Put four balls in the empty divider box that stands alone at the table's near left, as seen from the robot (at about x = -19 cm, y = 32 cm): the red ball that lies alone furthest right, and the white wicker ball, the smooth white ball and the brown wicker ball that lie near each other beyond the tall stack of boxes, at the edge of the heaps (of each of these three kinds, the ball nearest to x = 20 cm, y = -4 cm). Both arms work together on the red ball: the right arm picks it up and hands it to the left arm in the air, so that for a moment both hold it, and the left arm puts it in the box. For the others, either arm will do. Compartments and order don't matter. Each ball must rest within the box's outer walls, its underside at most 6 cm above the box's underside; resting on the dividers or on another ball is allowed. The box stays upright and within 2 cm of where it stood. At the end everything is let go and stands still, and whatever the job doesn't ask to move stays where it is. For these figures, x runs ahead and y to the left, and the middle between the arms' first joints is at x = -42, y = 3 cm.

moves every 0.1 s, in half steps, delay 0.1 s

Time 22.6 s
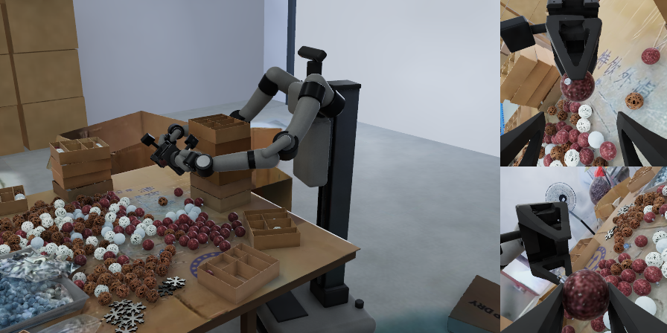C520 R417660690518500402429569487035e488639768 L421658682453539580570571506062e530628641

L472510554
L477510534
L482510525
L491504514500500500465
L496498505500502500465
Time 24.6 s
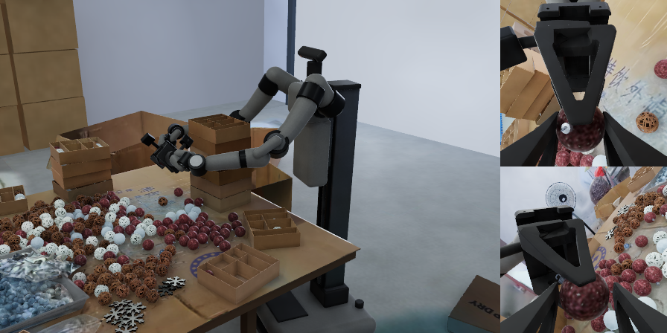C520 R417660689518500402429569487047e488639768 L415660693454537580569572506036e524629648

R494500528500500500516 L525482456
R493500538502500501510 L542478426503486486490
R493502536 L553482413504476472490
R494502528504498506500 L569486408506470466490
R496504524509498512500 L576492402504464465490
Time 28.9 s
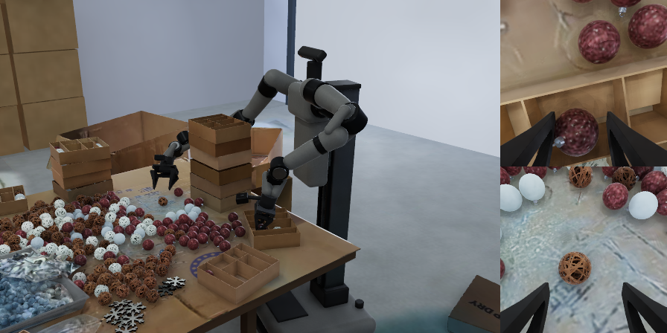C520 R409698708492565424401502512063e493641780 L507700630471595509502492600044e581596619

R511534459498492499500 L484424509499524521500
R504528465 L474430518501532528519
R500518470 L464432528502536530519
R497510478 L453438536503538533512
R495508483 L448444538504538531500
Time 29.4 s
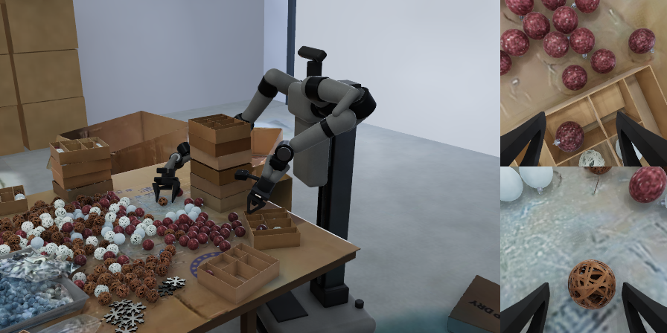C520 R412709701496565424400503507063e492644772 L499683634455587519528494596061e586586622

R493500491498502499460 L440448542504538531500
R494494494498500499460 L432448541503538533500
R495492496498500499474 L425452543503540533500
R494490500500500500492 L425460543502540530500
R496492501500500500492 L422464546502538530500
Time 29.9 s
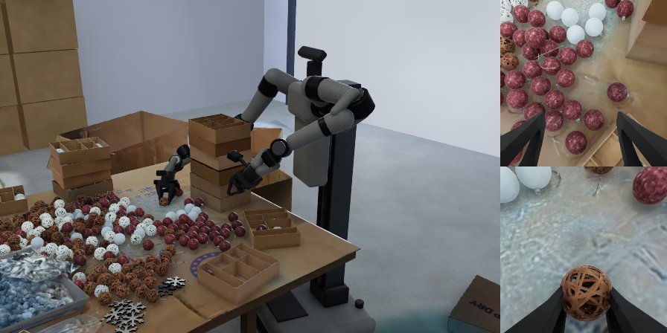C520 R412710699497565424400503507031e492644769 L483671644442572539559505580061e584587621

R496492501500500500492 L420468550502538530500
R497470514498500499490 L414470550502540530500
R498446529497500497490 L411472551500538530500
R498426535487502483490 L408474554499538532500
R502428535477504468490 L406476560499538532500
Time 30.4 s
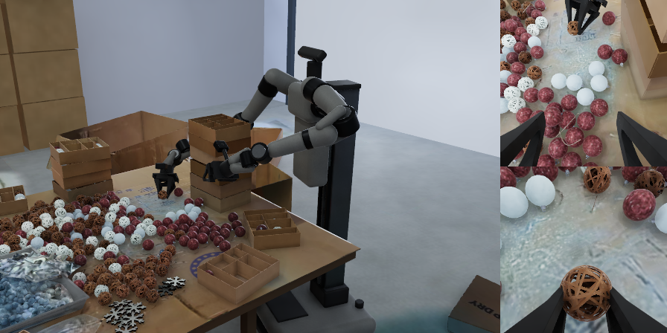C520 R411701700498562421400505506031e492643773 L462663655441556558579524556061e572602619

R503416514469504461490e495492507 L404478559497536533500
R504408499466504458490 L405478561495536532500
R508404477463504457490 L406478566494534534500
R514404461461502456490 L406478566494532534500
R517410453463502457490 L419478566493530531500
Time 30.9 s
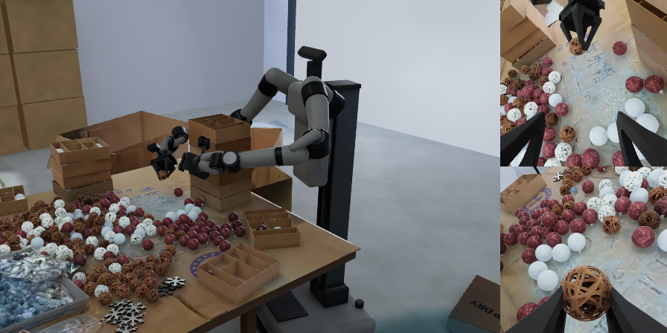C520 R412680702512536408409541504031e490640775 L438659667448545573582550528061e552621625

R515412452466502460490 L428480563492526529500
R514426454470500466490 L443478552493520525500
R512438460474500471490 L453474542494514521500
R509456469480500478490 L467480533496512518500
R509468476485500482490 L474484525497510514500
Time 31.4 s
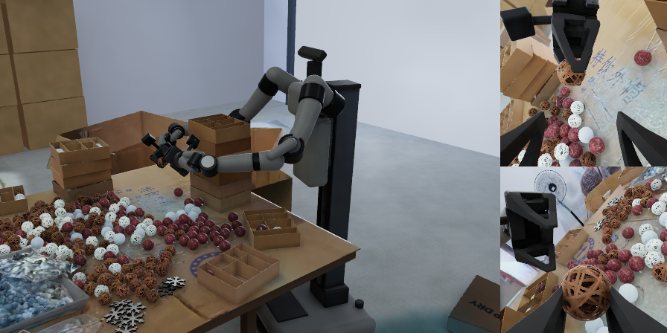C520 R416663692518507402425565491031e488639770 L424657679453539579573568510061e534629637

R503482486491500490490 L484488514497504508500
R500492494 L492490505
L497490501
L497492501
L497490501
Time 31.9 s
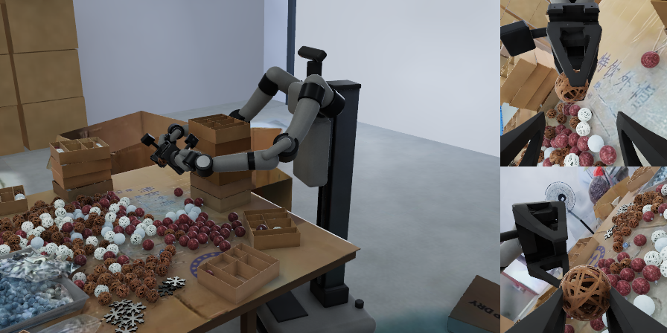C520 R416660690518501402429569488031e488639768 L422656682454538580570571506061e530629641

L496492499
L498492499
L498496499
hold
hold
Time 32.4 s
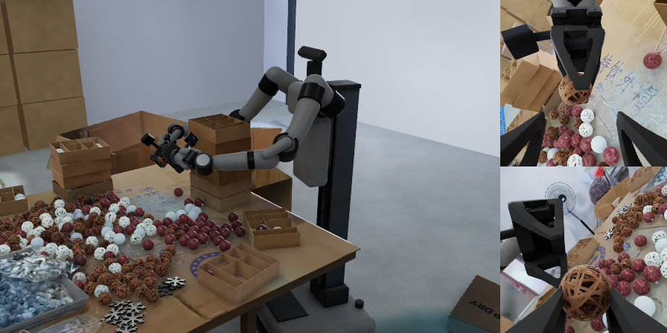C520 R416660690518501402429569488031e488639768 L422655682454538580569572506061e530629641

hold
L482510519
L465518538
L463516555
L468506559
L477502541
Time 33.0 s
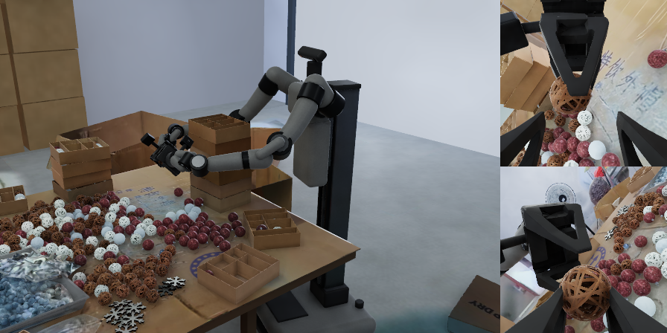C520 R416660690518500402429569487031e488639768 L416660688454540579571570506061e525629647

L482504532
L491500518502502501461
L497496509502502501461
L499494502501502503474
L502500501500502500491
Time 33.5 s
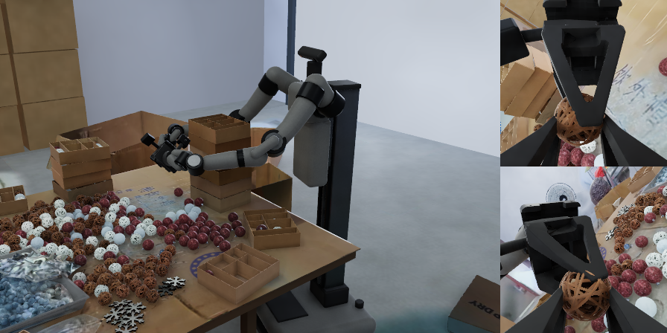C520 R417659690518500402429569487031e488639768 L413660693453538580570571507032e521629652

L502500501500502500491
L502500501500500500491
hold
hold
hold
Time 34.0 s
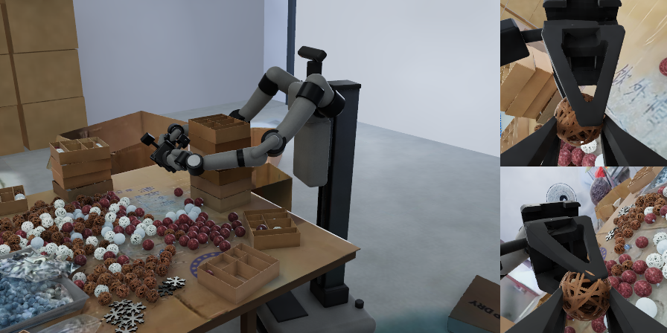C520 R416659689518500402429569487031e488639768 L413660693454538580570571507032e520629652

hold
R502502501502500501517
R502502501502500501517
R500500500500500500513
hold
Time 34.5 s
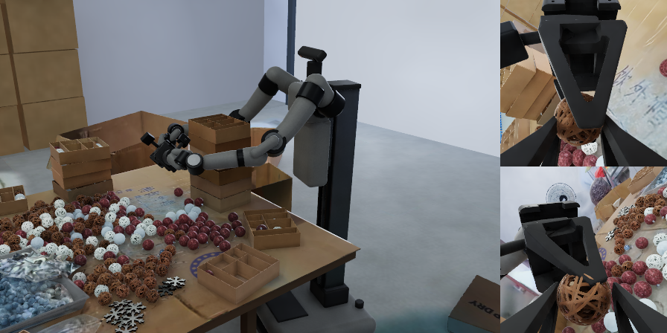C520 R416659689518500402429569487046e488639768 L413659694454538580570571506032e521629652

hold
hold
hold
R496498522500500500517 L513492475
R490498545500500500517 L526482452499500497490
R479496582502506501509 L550476416490498488490
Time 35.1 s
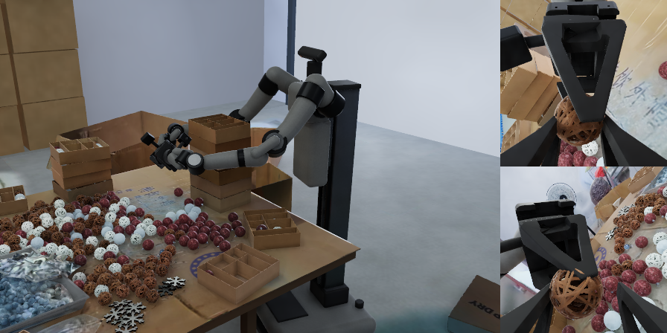C520 R416659691518500402429569487058e488639769 L414657692454537581569572506032e523628649

R473494603504510501500 L569482397482498474490
R470484606504512501500 L589484390477498470490
R473488599504512499500 L595486390475496470490
R479486575503510499500 L609502404473494469490e598442425
R482486562503508499500 L617516411471494468490e600440436
